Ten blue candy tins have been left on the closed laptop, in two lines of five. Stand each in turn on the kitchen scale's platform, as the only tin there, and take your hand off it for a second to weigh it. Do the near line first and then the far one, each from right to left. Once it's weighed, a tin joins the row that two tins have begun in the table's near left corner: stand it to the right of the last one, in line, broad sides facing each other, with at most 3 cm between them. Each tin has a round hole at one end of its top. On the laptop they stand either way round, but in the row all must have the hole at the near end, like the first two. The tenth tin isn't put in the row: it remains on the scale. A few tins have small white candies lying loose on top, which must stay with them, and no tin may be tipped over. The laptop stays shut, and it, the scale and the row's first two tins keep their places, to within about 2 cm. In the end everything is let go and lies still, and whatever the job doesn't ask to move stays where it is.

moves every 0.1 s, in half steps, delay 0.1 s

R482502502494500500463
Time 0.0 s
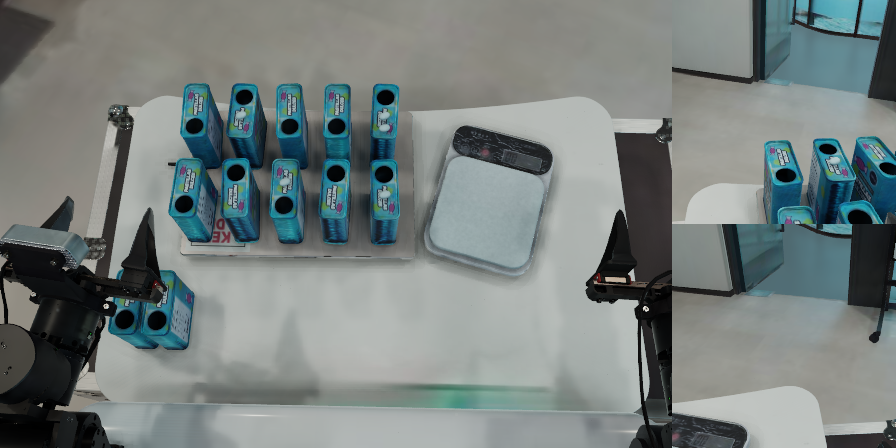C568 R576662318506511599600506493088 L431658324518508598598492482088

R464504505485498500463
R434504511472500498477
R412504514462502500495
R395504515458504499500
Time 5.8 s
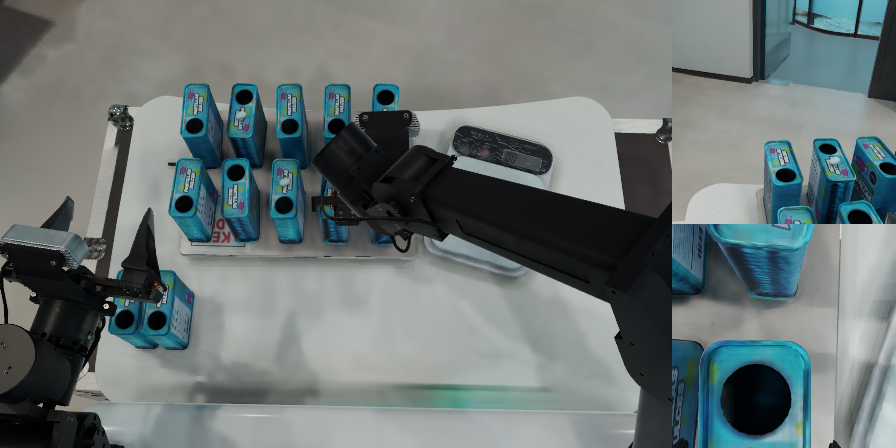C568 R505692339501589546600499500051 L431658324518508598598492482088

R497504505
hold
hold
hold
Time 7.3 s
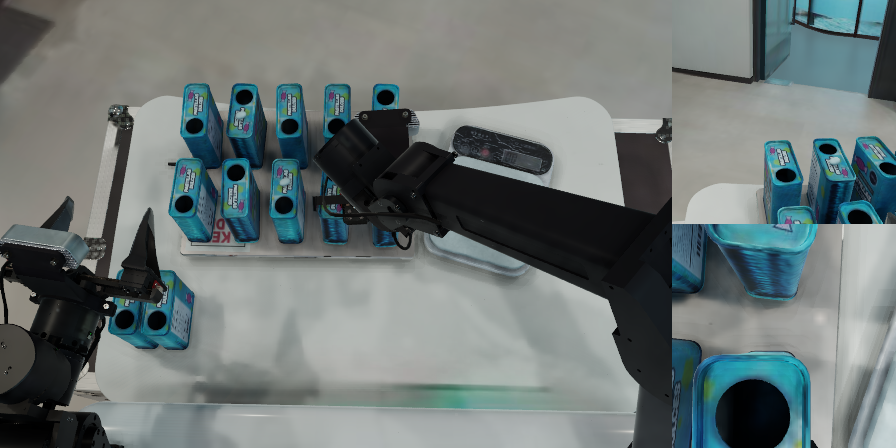C568 R506691339499589545600499505035 L431658324518508598598492482088

R551468509504418501490
R551476509504406501490
R549482503505400503490
R547482502506398504490
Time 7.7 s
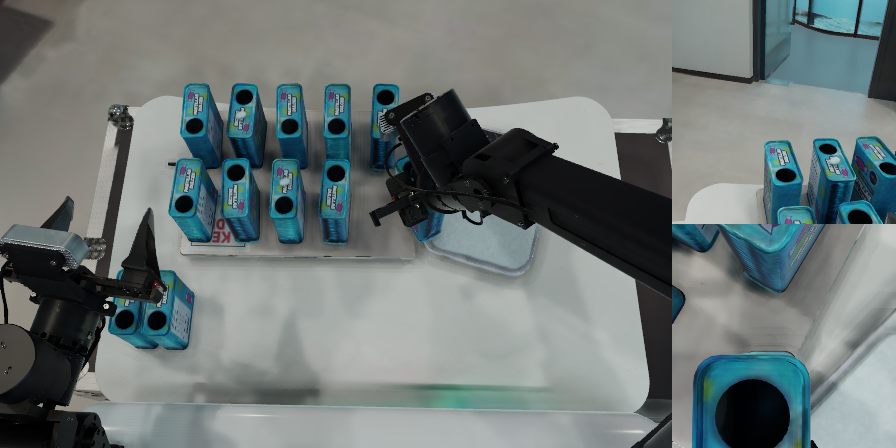C568 R518687340478590537586500550035 L431658324518508598598492482088

R546486500506398504490
R546486493505398503490
R546488492503400503490
R547494489501402504490
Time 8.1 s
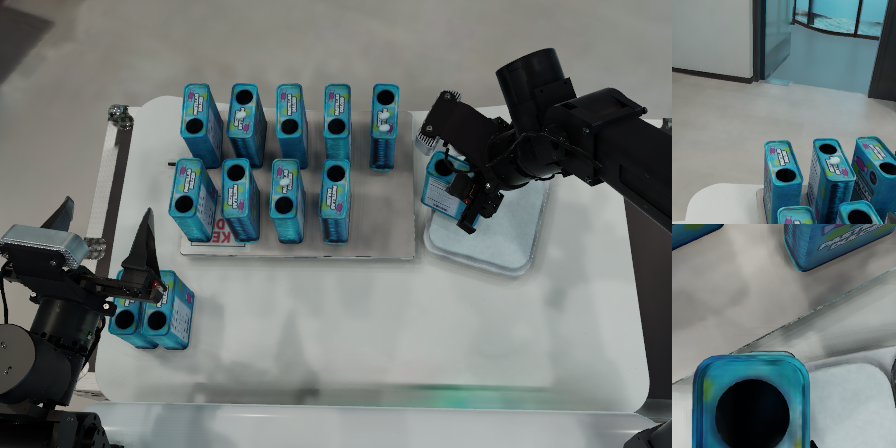C568 R529686341459589519543500590035 L431658324518508598598492482088

R544498486499410504490
R541500483498416507490
R522506482498442507490
R507512483498468507490
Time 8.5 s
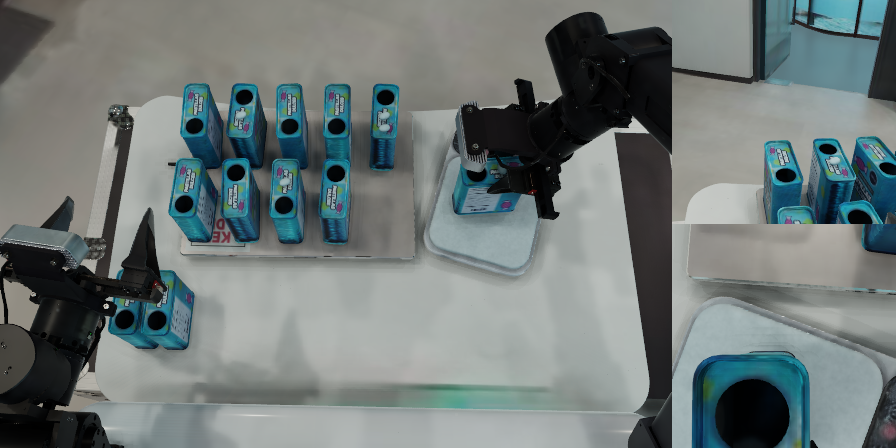C568 R539687341456590496492501600035 L431658324518508598598492482088

R494512487498486507490
R492512494498494507490
R490514495498498507490
R491514492498500507490
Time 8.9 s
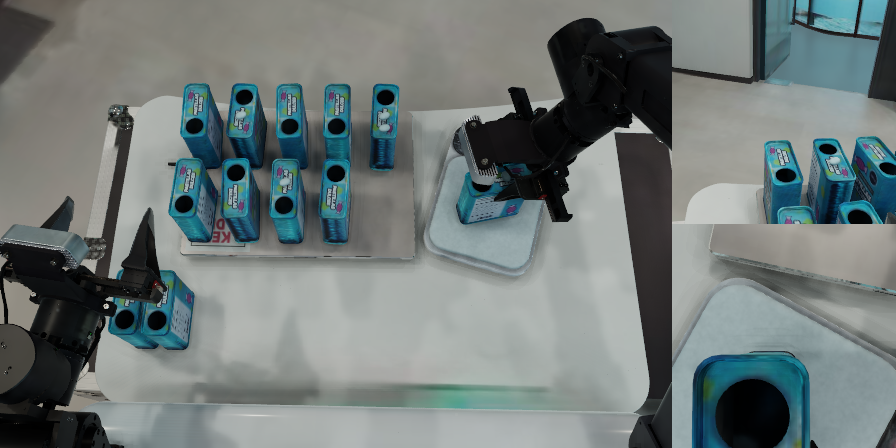C568 R540690340456589492482500598035 L431658324518508598598492482088

R494510494
R496508493
R496508493
R496508493
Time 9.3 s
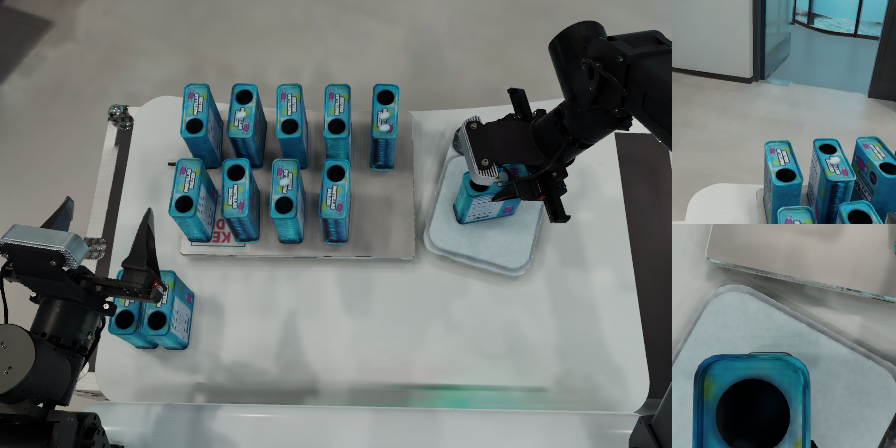C568 R540690340454588492482499598035 L431658324518508598598492482088

R498508492
R498508492
R496508493
R496508493
R498508492496500501517 L500500500500500500467
R498508492496500501517 L500500500500500500467
R498506492496500501512 L500500500500500500480
R497498497
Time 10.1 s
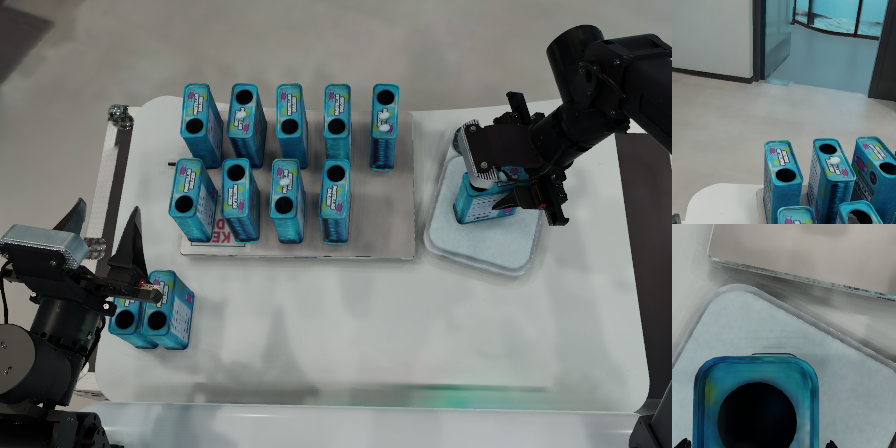C568 R539692340454588491482500598050 L431658324518508598598492482057

R497498497
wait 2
R506476498 L522504503494508502500
R513454500 L542506507489516504500
R523414505 L580506514482528508500
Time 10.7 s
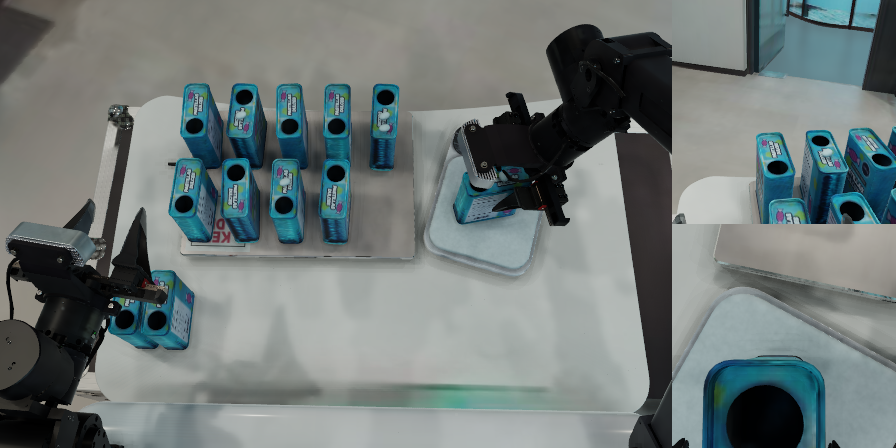C568 R540690339454588490482502598051 L434660324522512597597491479055

R530388507 L610502521477538514500
R528406495500502500500 L629504523474546517500
R522436484498506501500 L633504527475548519500
R526472456498530501500 L639508527476550523500
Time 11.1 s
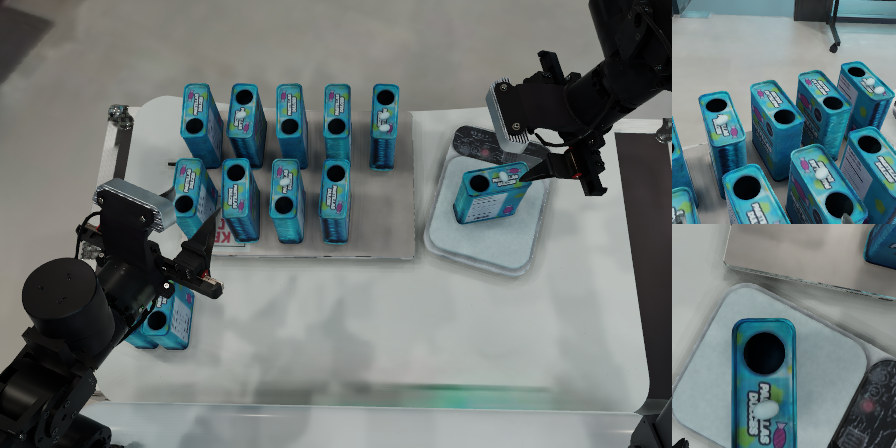C568 R545672341453588492484500599051 L456663327545534583589493454055

R531490433500554500500 L642512524474552525500
R542504409500584500500 L641514520476552529500
R548518396502602499500 L640520516476552531500
R551522397502608499500 L637524515478554535500
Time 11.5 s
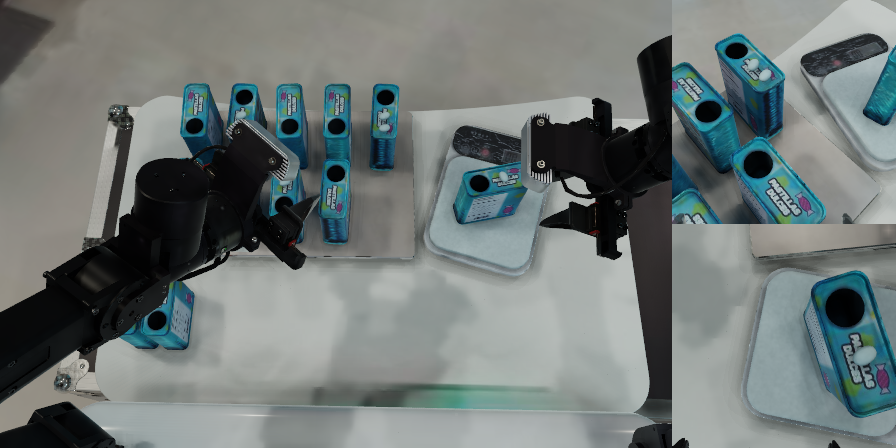C568 R551671323453588508521502598051 L484666333561555557570496429055

R550522406504604499500 L635526513478554536500
R540516435502582499500 L632528512483554539500
R532510456499560498500 L631530508484554541500
R520506483499532498500 L618532506488548540500
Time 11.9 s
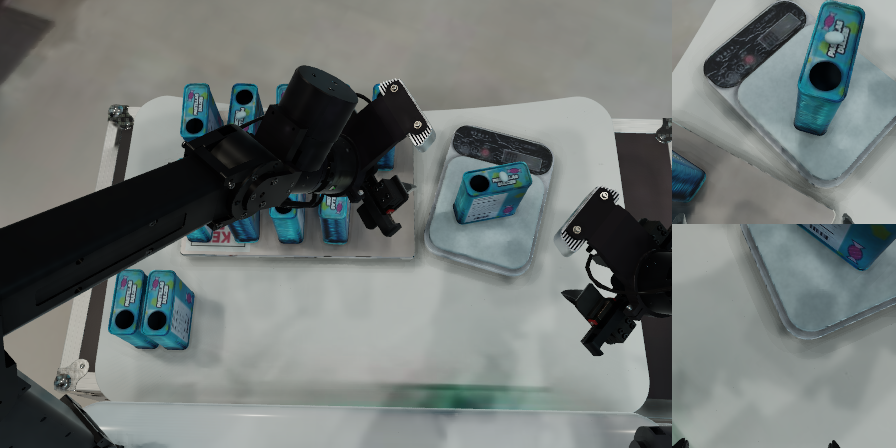C568 R558675305466588533570500571051 L512670338560575528543500410055

R510502497499514498500 L604532502489544537500
R506500504 L566532497493530525500
R506500506 L534534493495518516500
R506500506 L510518499497508509500
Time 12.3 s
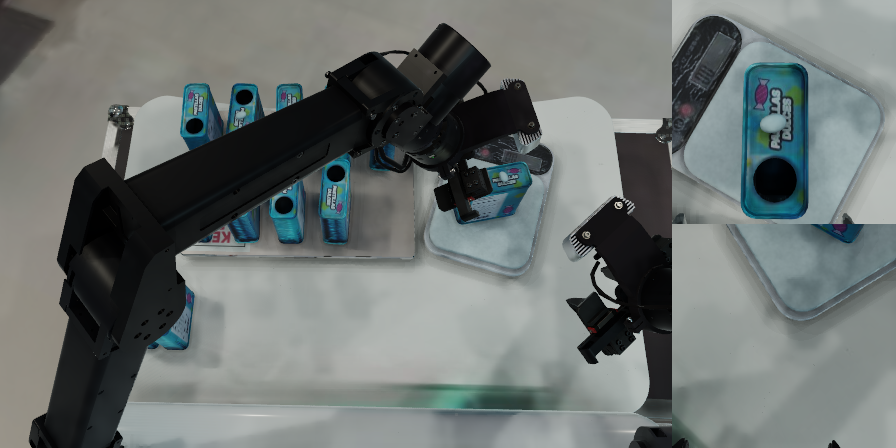C568 R559675303469588535576501564051 L532676340550586511520500402055

R504500505
R504500505 L495496497
R504498505 L497496497
L497496497
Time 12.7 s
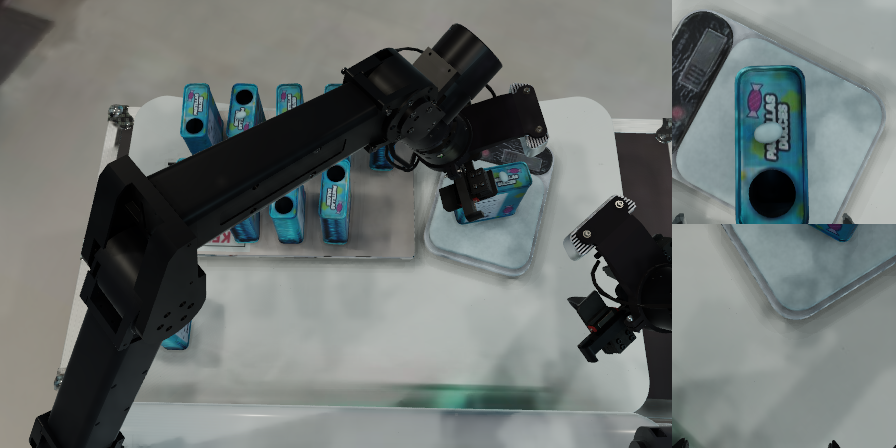C568 R560676303470588536577500564051 L532678340548588509518500402055

L497496499
hold
hold
hold
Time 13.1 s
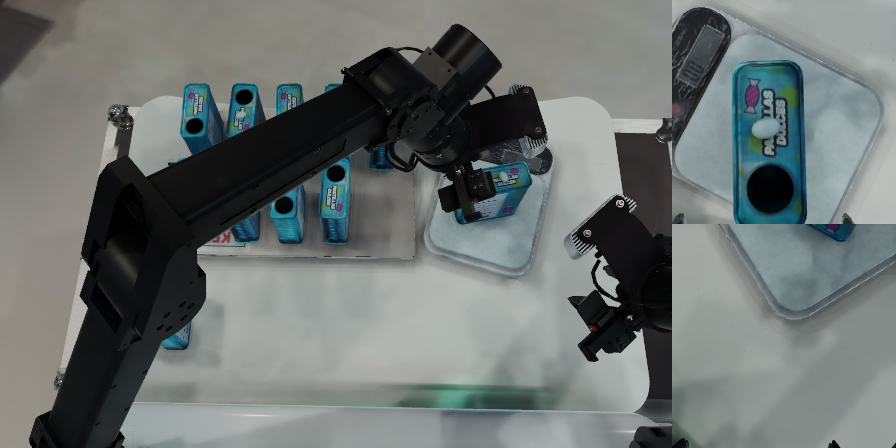C568 R560676303470588536577500564051 L532678340547588508518500402055

L504502501
L506508500
L508514499
L511518501
L511522501
L511520501
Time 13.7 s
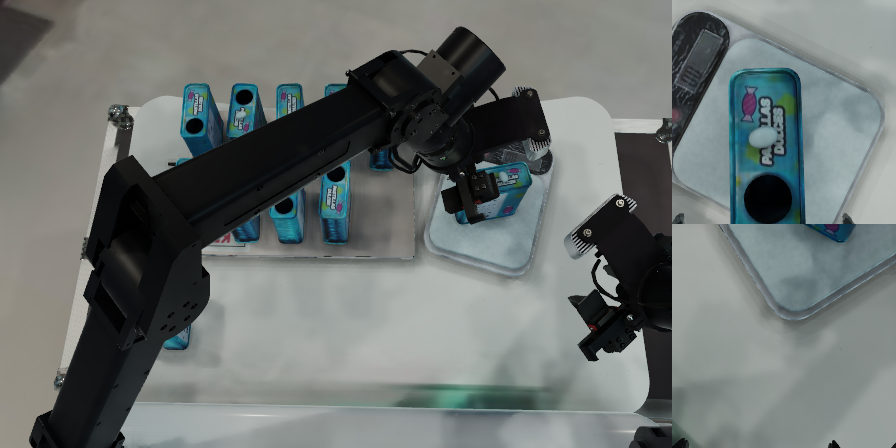C568 R560675303470588536577500564051 L533679340547588508517500402055

L509514501
L509514501
L509516503
L512518505
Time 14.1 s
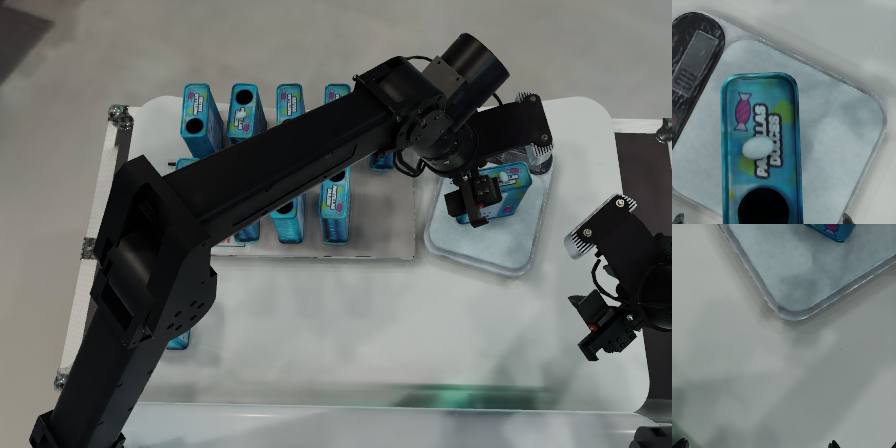C568 R560675303470588536577500564051 L534681340547588508517500401055

L512518505
L511518503
L511518503
L511518503
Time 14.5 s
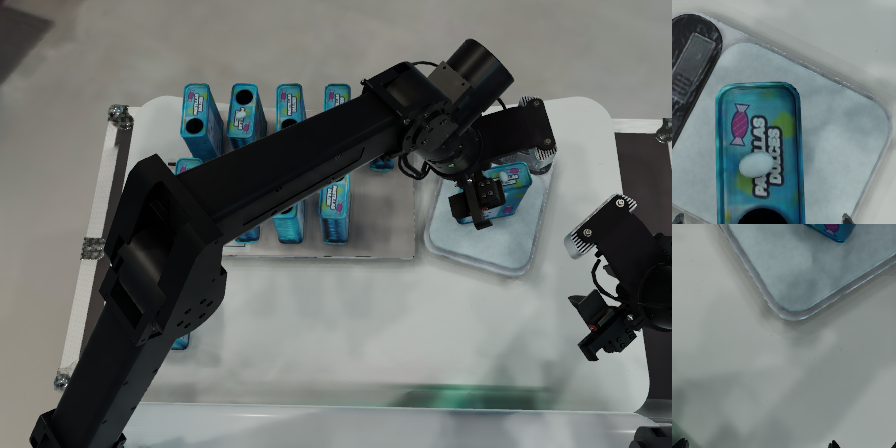C568 R560675303470588536577500564051 L536684340547588508517500401055

L511518503
L512518505
L512518505
L511518503
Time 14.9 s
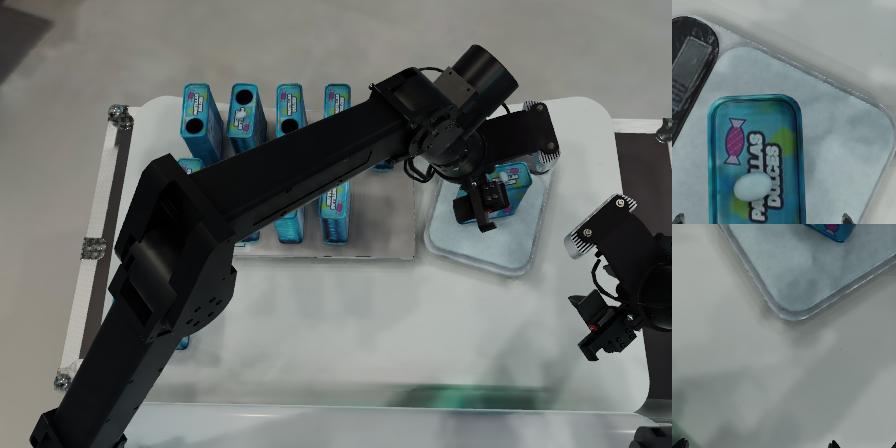C568 R560675303470588536577500564051 L538686340547588508517500401055

L511516503
L511516503
L509518503
L508514504
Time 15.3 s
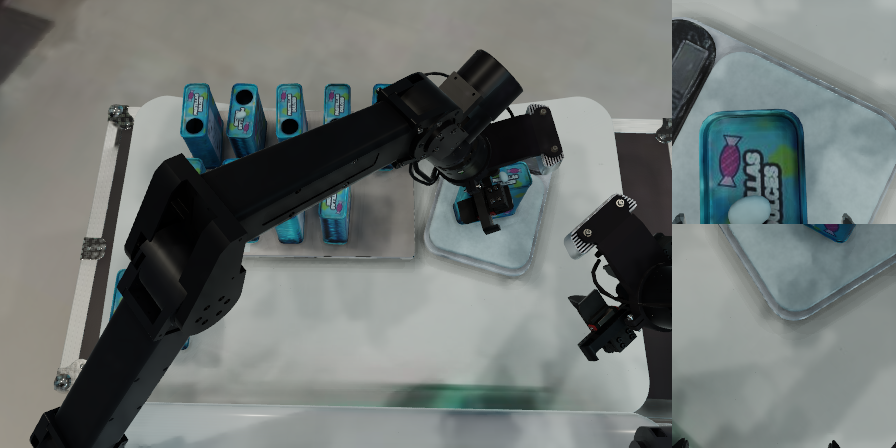C568 R560675303470588536577500564051 L539689341547588508517500401055

L505508503
L504504501
L503504501
L503504501
L503504501
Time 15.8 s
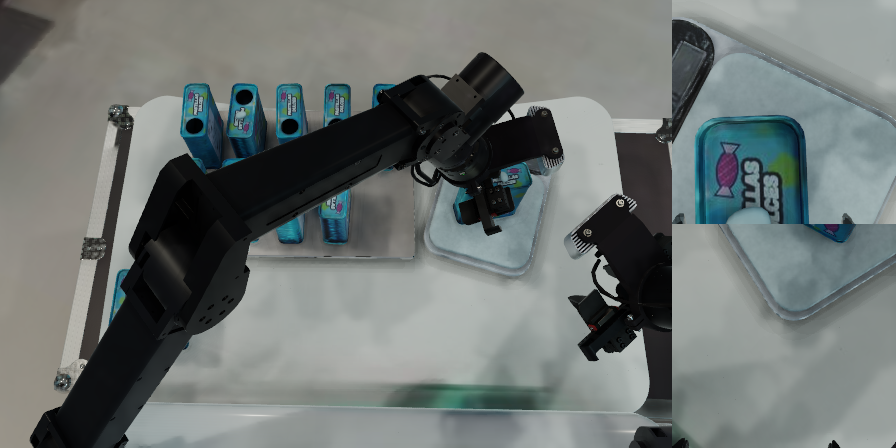C568 R560675303470588536577500564051 L540690341547588508517500401055

L503504501
L500504500
hold
hold
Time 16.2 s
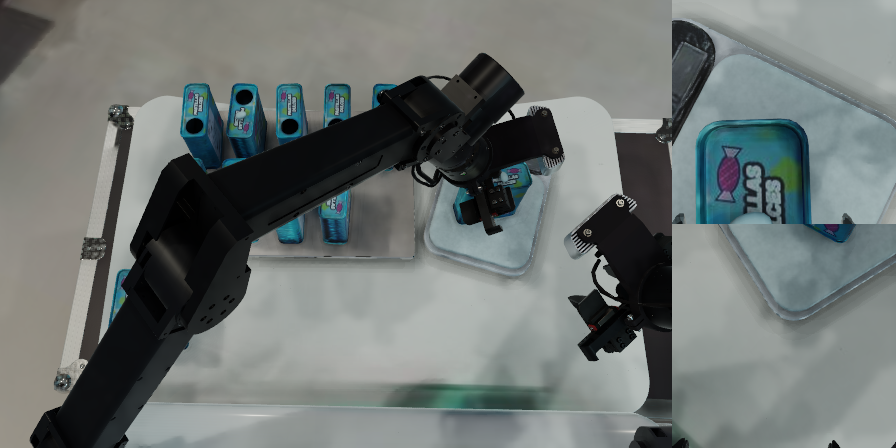C568 R560675303470588536577500564051 L540690341547588509517500402055

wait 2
L500502500500500500468
L500500500500500500468
L500500500500500500481
L500500500500500500490
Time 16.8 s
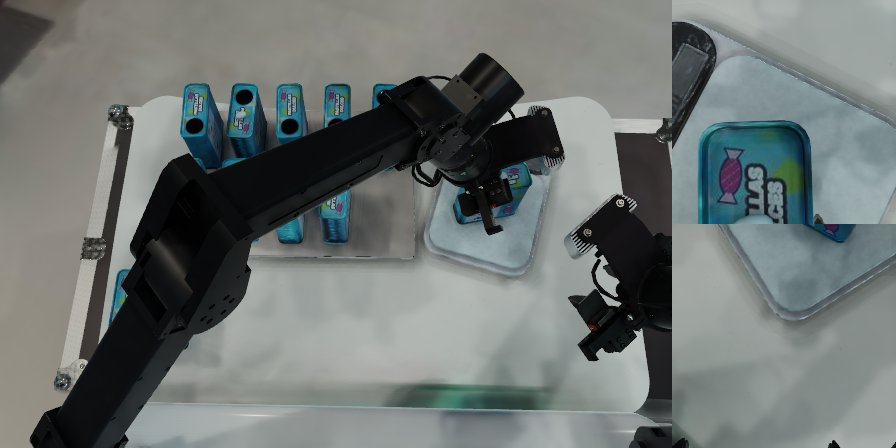C568 R560675303470588536577500564051 L540690341547588509517500402035

L500500500500500500489
L500500500500500500489
L497484497
L492468496500498500490
L460464479500482500490
L434460465501470497490
L409464454504454494490
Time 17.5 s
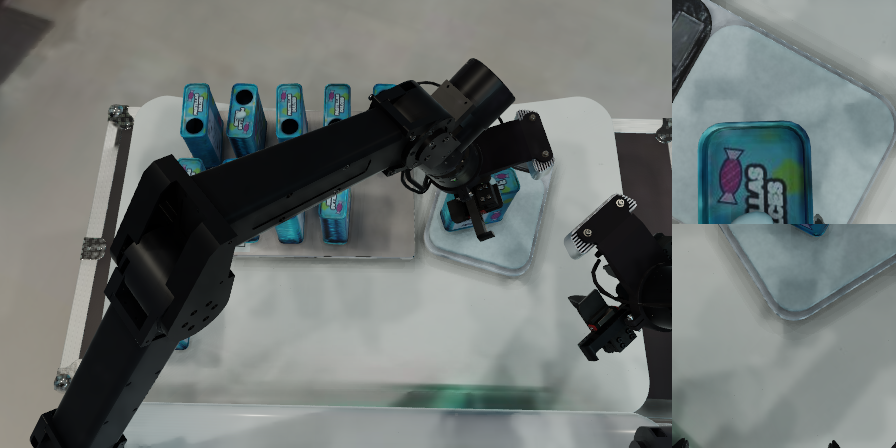C568 R560675303470588536577500564051 L533688337544589510524499403035

L397472449506444492490
R477502507500506500500 L386480446506440494490
R455504517500514500500 L386482446506438492490
R417506535501528502500 L384484447506438492490
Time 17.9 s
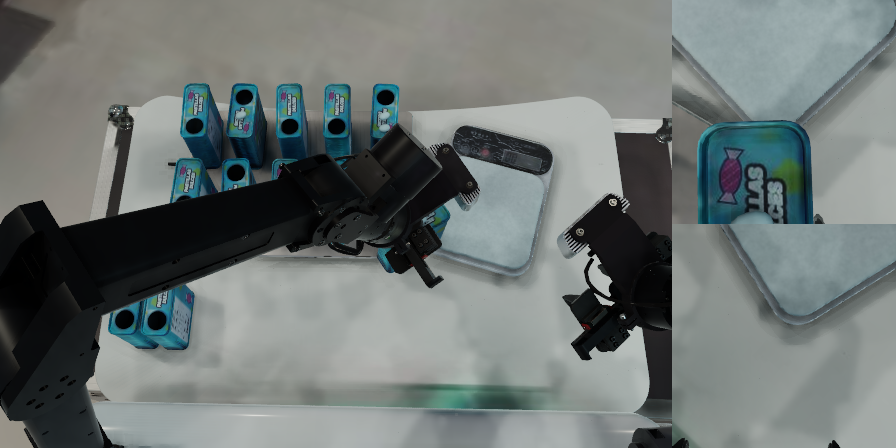C568 R557675304471589536577500563051 L511686324537589525554501416035

R389508548501540502500 L382488448504436494490
R374504558503550501500 L380490446505436496490
R369500563505554503500 L377494443505436496490
R367500564505554503500 L370496441504436499490
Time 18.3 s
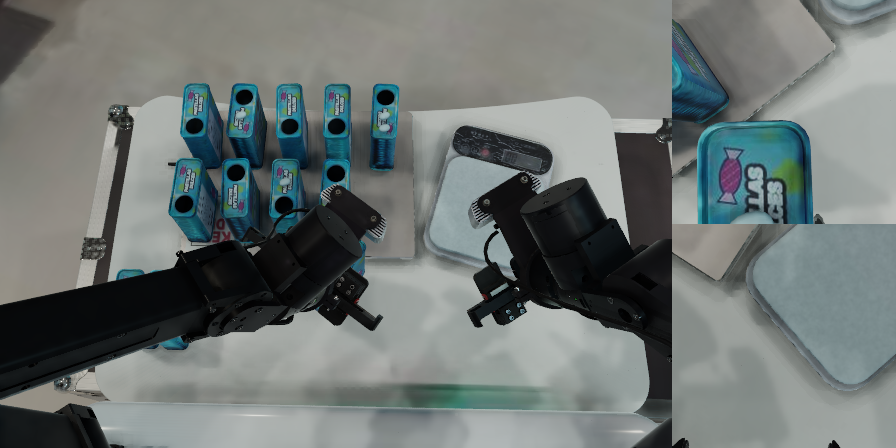C568 R535678312480590539588499548051 L487684311527588539582501442035

R367502562505552503500 L368498442502434499490
R370504559505552503500 L368498444503436501490
R372508558504550501500 L370500443503438501490
R388510551502544499500 L396502458503450503490
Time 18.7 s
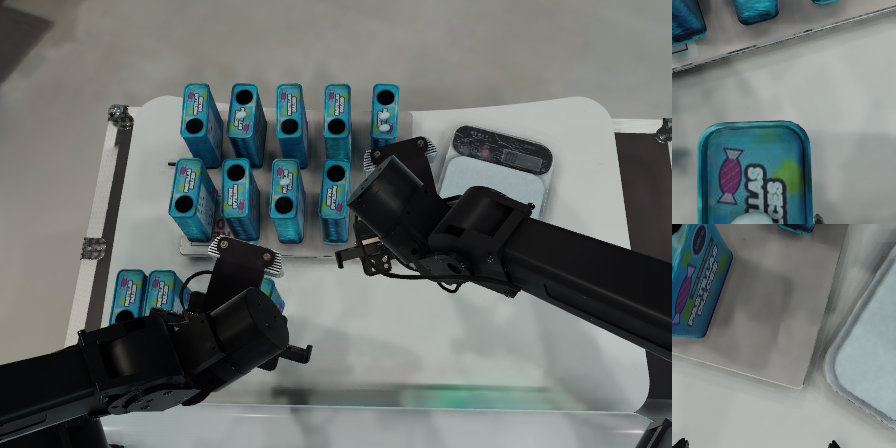C568 R506679324491589545598499521051 L463684298512588547597499476035

R403512546502540499500 L422500473504462505490
R446518534501528497500 L457496491505478503490
R479522526503518497500 L478496503505490503490
R502512514503508495500 L490496507506496504490
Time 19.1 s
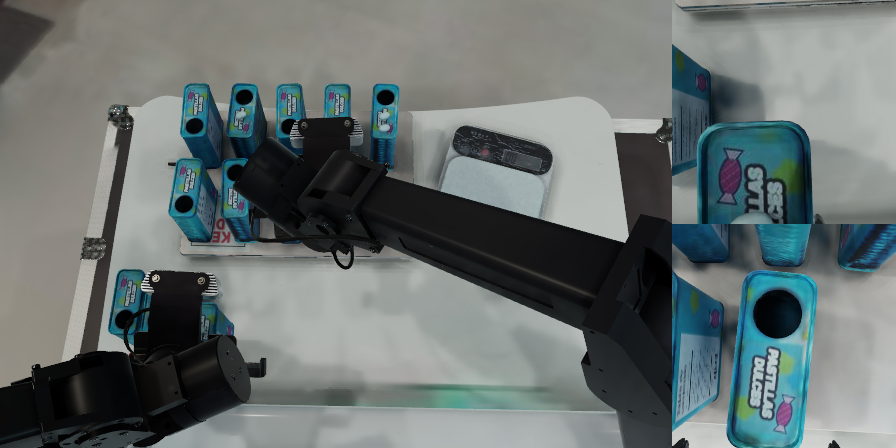C568 R488683332500589545600500500051 L452684292503588547600499496035

R505502509503504497500 L492496509506498504490
R506496504 L492496509506498504490
R505498503 L492496509506498504490
R507498502 L494496506
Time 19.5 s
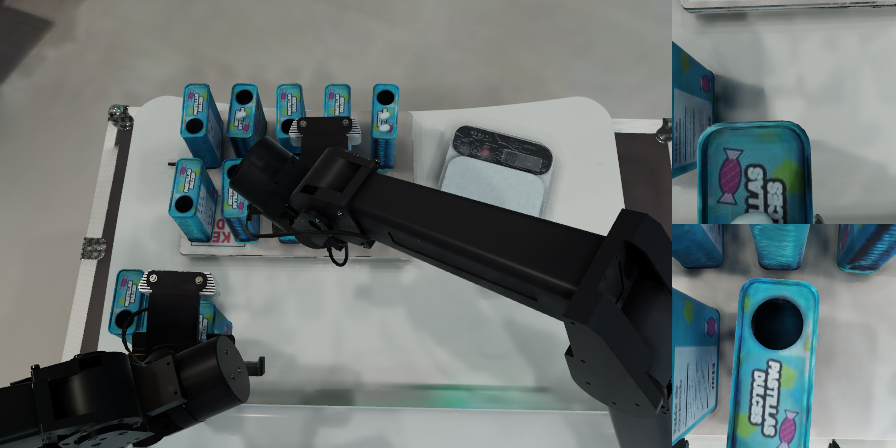C568 R488684333501589546600500499051 L452684292502588548600500496035

R507498502 L497498503
R505498503
hold
hold
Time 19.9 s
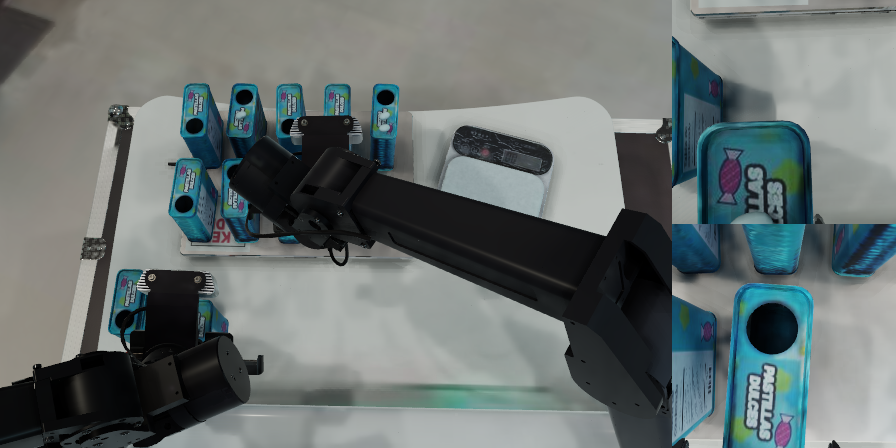C568 R489684333502588547600499498051 L451684293500587549600501497035

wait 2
L497502518
L497506535
L500522551
L502540558497508499490
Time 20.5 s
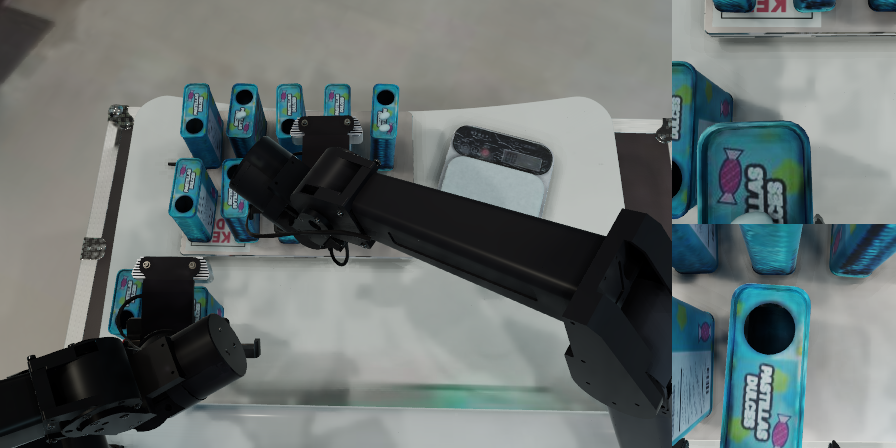C568 R489684333502588547600498498051 L449685298498586550600502500035

L505554541497510497490
L513558521498510494490
L514548506500508494490
L514532504500504494490
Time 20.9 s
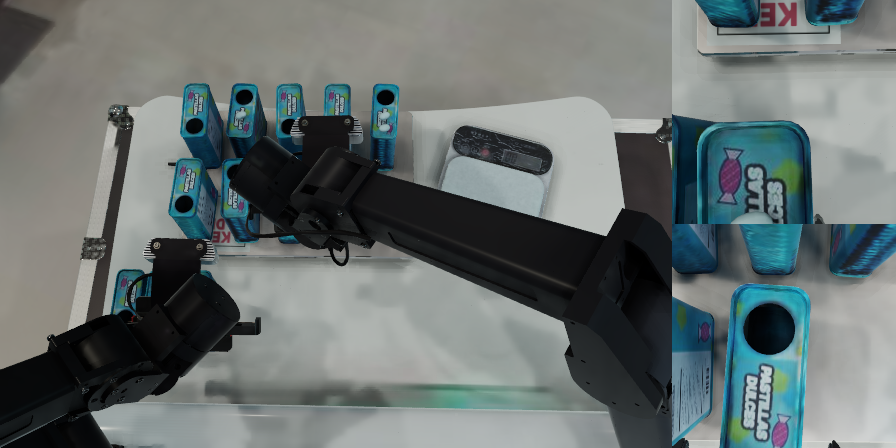C568 R489684333503588547600498498051 L448695304498587549600504498035

L513522502500504494490
L511522501500504494490
L510514499
L508510498
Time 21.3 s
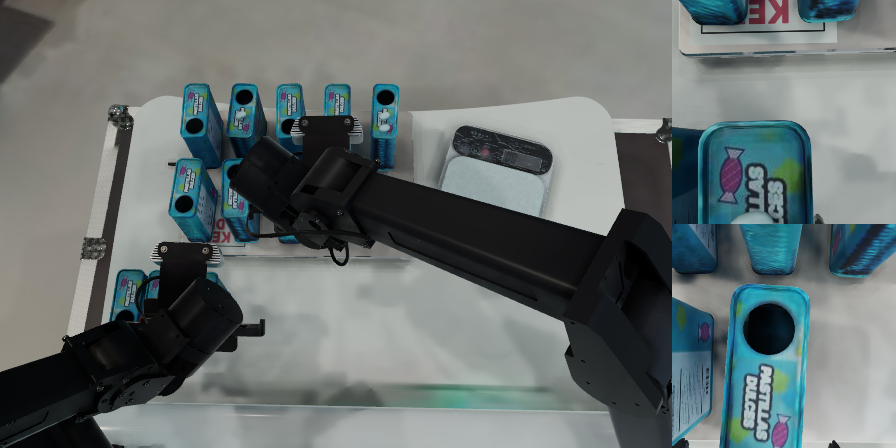C568 R489684333503588547600498498051 L449698305499586551600502497035

L504510492
L504510492
L503510491
L503510491
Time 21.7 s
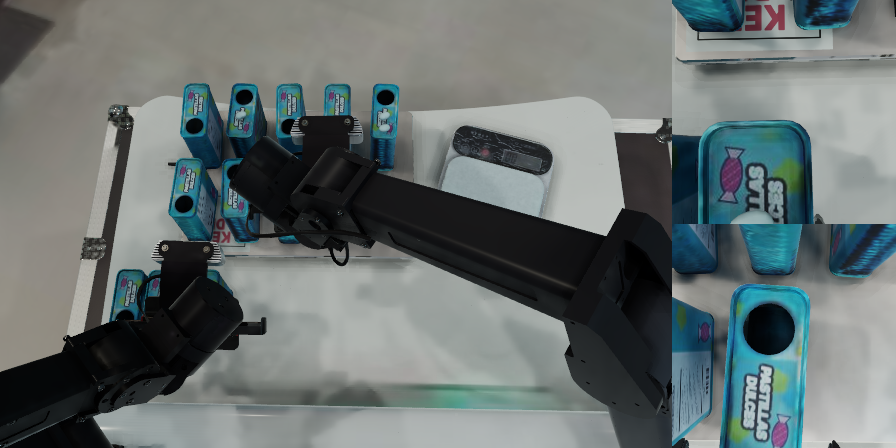C568 R489684333503588547600498498051 L449698306500586551600501497035

L503510491
L503510491496502499490
R501504502500504500500 L503510491496502499490
R500508506500506500500 L501508491
R499514511500508500500 L501508491493502498490
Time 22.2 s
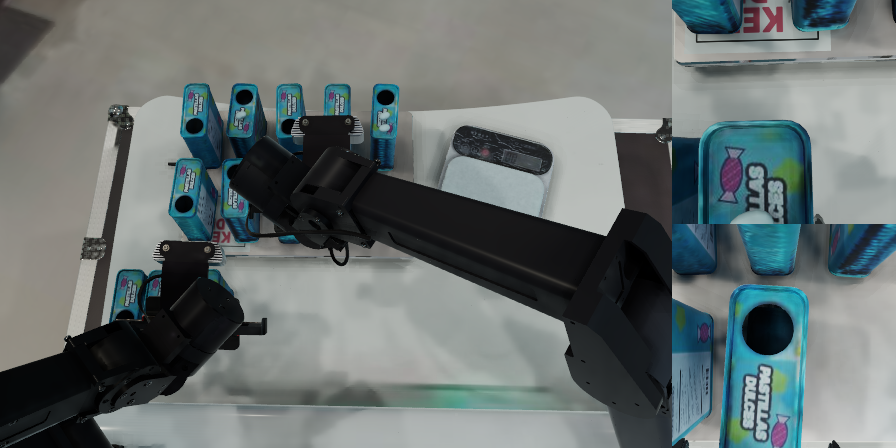C568 R489684334503588547600499497051 L449698306500586552600502497035

R501516510500508500500 L501510491493502498490
R501514508500508500500 L503508491495502497490
R499512511 L503508491495502497490
R499514511 L503508491496502499490
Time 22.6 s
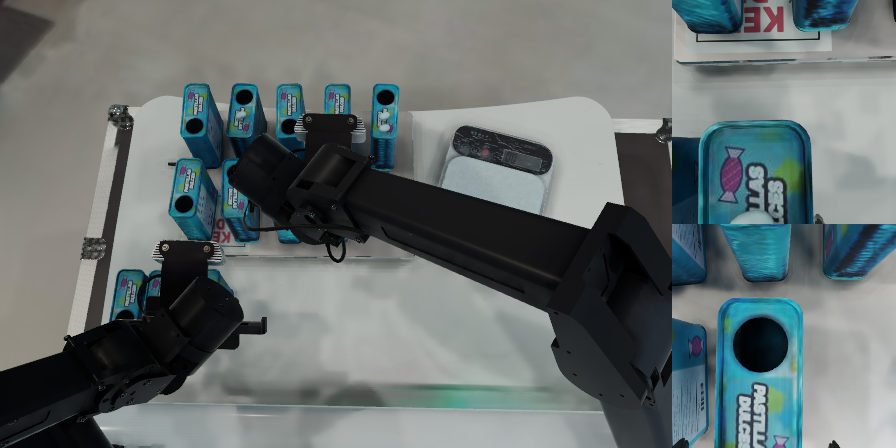C568 R489686335505588547600498492051 L449698306500586552600502497035

R499516511 L503508491496502499490
R497514511 L501508491495502497490
R497514511 L501508491493502498490
R499516511 L503508489493502498490
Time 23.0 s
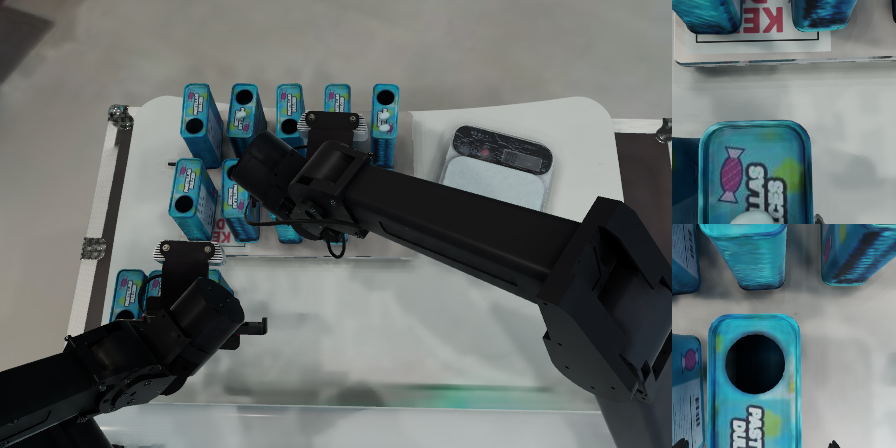C568 R490688337506588547600499490051 L449698306500586552600502497035

R497516511 L503508489495502497490
R497518509 L501508489494502500490
R497518509 L501508491494502500490
R497516509 L501508491494502500490
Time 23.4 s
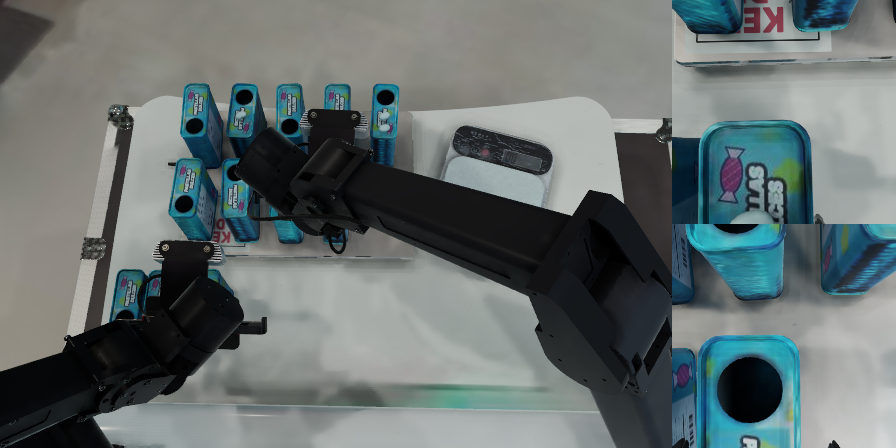C568 R490690339506588547599498490051 L449698306500586552600502497035

R497516509 L501508489495502497490
R496514506 L501508489495502497490
R496510501 L503508489494504500490
R496504499 L503508489494504500490
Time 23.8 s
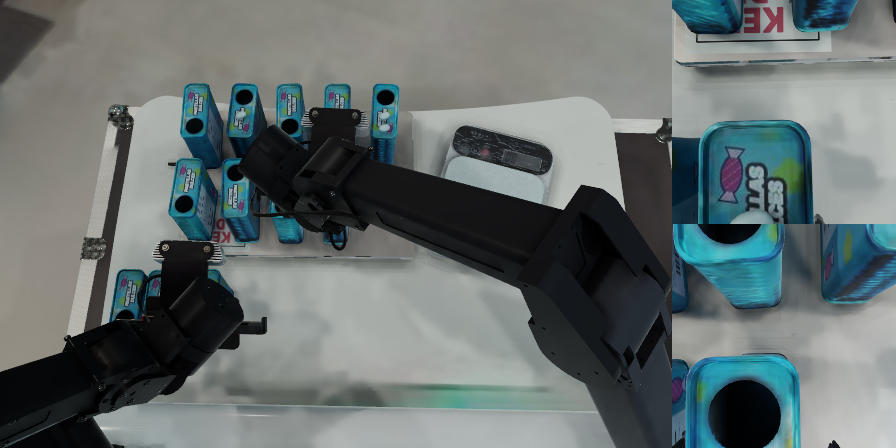C568 R490692341506588547599498490051 L449698306500586552600502497035

R496504499 L501508491494502500490
R495506497 L501508489495502497490
R495506497 L501508489495502497490
R497504497 L503508489494502500490
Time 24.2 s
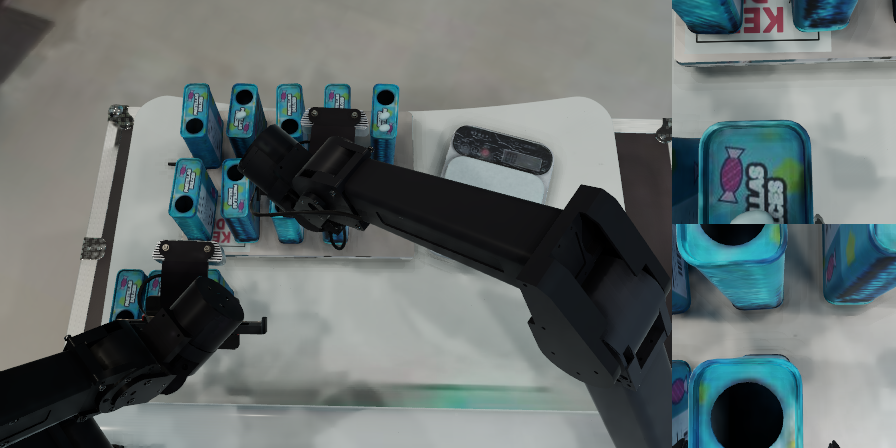C568 R490693341506588547600499490051 L449698306500586552600501497035

L503508491494502500490
L501508491
L499508492
L501508491
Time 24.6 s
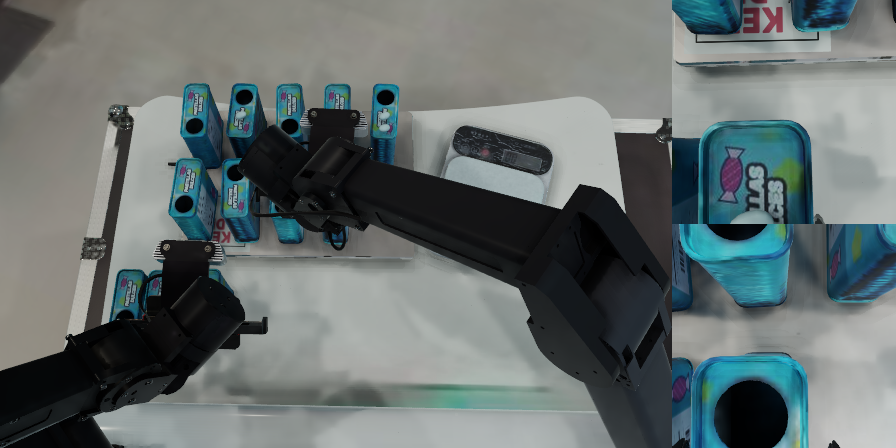C568 R490693341505588547600499491051 L449698306500586552600502497035

R500500500500500500472 L501508491495502497514
R500500500500500500472 L501508491495502497509
R500500500500500500484 L500504494497502499505
R500500500500500500489 L501496502
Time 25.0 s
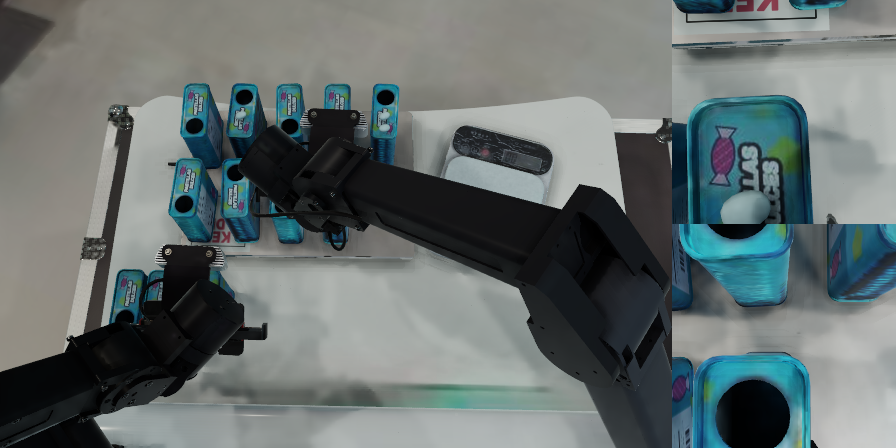C568 R490693341505588547600499491035 L450700304501587549600501496044

R500500500500500500489 L501496502
R500500500500500500489
R502484499500496500490 L499476503
R506468500500494500490 L499454503
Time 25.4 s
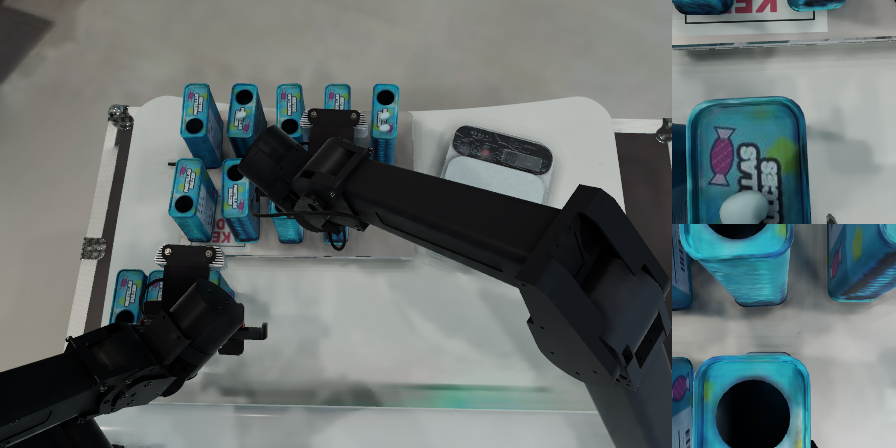C568 R490693341505588547600499491035 L450699304501587549600501496044

R535460499500466500490 L499430503
R563458505502442499490 L496420499
R580466512504420501490 L472436511
R580472514506408504490 L450458520
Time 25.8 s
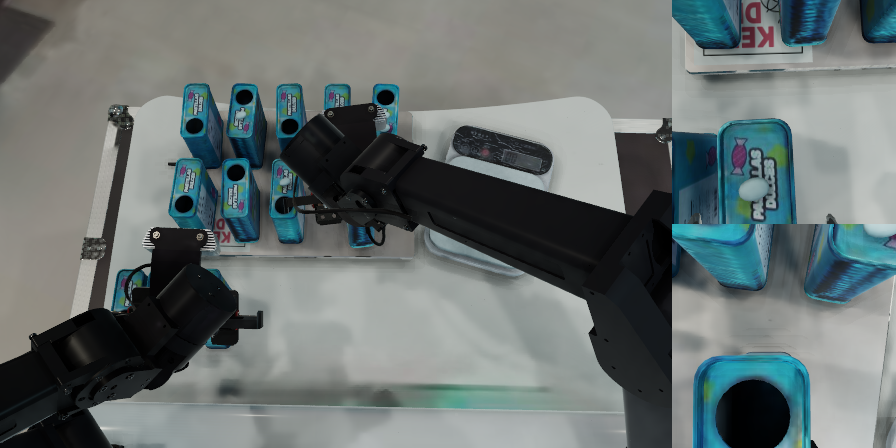C568 R502688339492590543598498521035 L449684306502586551600499498044

R578478508506400504490 L422470540495502504500
R576478507506398504490 L405472556494506502500
R575480505508400504490 L396474567496510501500
R576484501506400504490 L397476571497514499500
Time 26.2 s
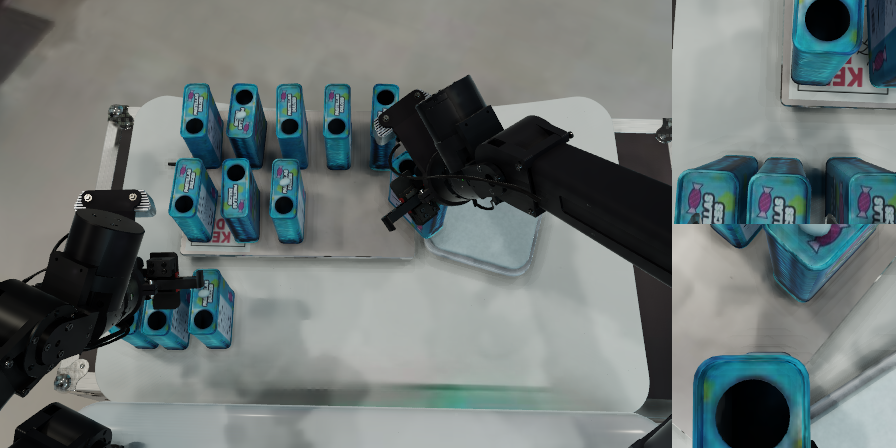C568 R518686340470590532574501567035 L432680314497588547600501503044

R573488493504402505490 L401476576501514497500
R573488491502406506490 L403474576504514499500
R560494489502418506490 L427478559504512499500
R548500487502430506490 L451482545504510501500
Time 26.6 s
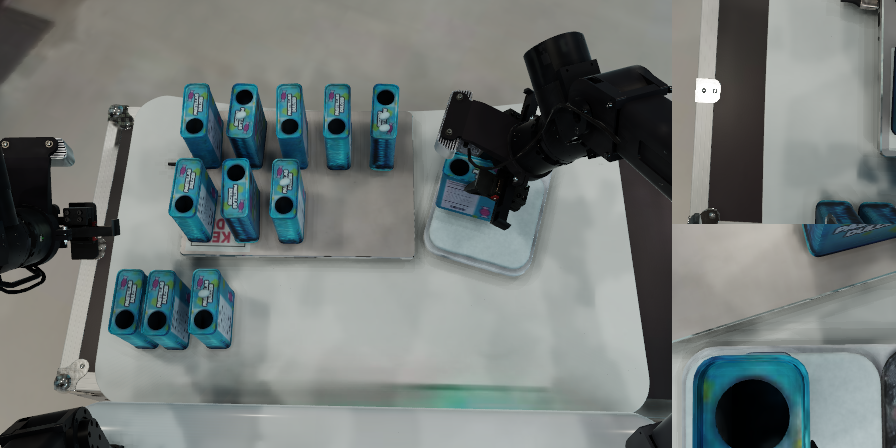C568 R536685341456590509522501598035 L409677328498590544600501501044

R519508488500456506490 L481488525504508499500
R501512491500480506490 L496492514504506499500
R490512495498492507490 L504494507504504499500
R489514499498498507490 L504494507
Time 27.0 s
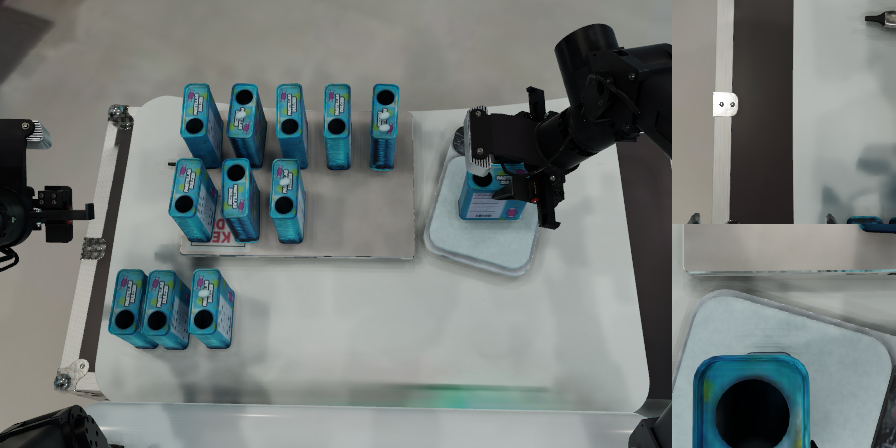C568 R540687340456590501504501600035 L406676330499590544600502499044

R489516499500500506490 L504494507
R491514499501500508490 L504494507
R491508499500500506490 L502494508
R497504497 L502494506
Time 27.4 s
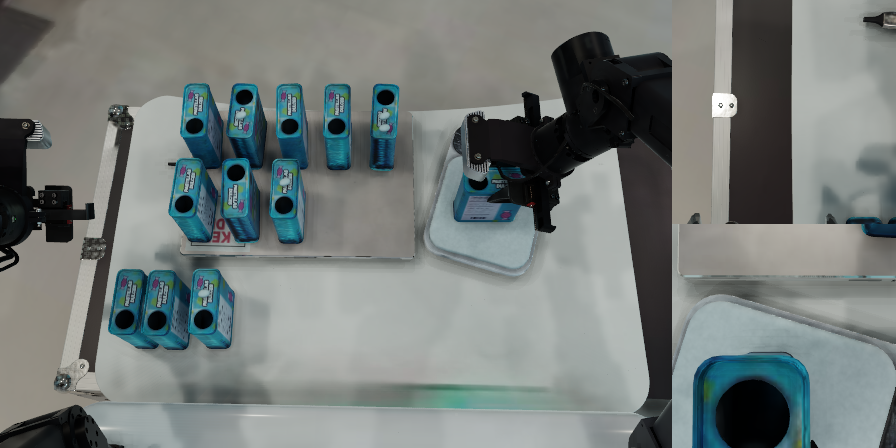C568 R539690340454589502503500600035 L406676330500589545600501498044

R499504496 L501496504
R497506497
R497506497
R499504496
R499504496
R497504497
R497504497498500501540
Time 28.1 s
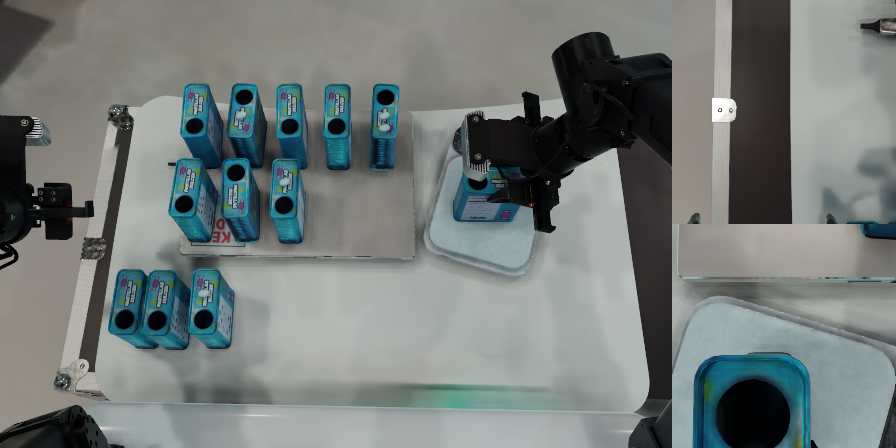C568 R539690340453588502503500600035 L406675331500589545600501498044

R499504496498500501540
R499502498498500501540
R500498500499500503521
R500498500499500503508
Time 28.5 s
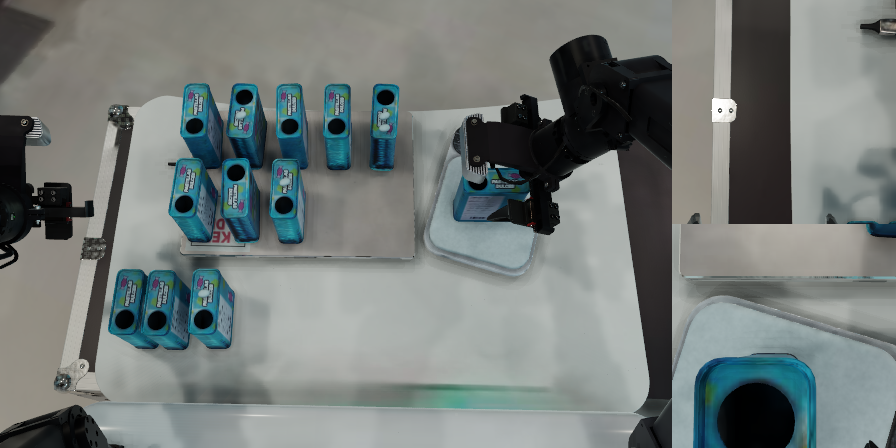C568 R539691340453589501503500600085 L406675331500589546600501498044

hold
R497498499
hold
hold
